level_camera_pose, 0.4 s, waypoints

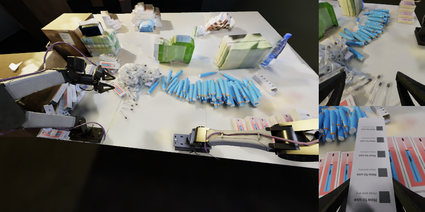R 623 481 131, 18 61 77, 98 -3 -20, 49. L -292 441 441, 91 38 15, 17 -2 -99, 73. Camera 656, -4 85 53, 100 5 0
R656620283518561577598497480049 L427610360591538515517498401073

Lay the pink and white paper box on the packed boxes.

R657625284516562577598499481047 L427610360591538515516498401074
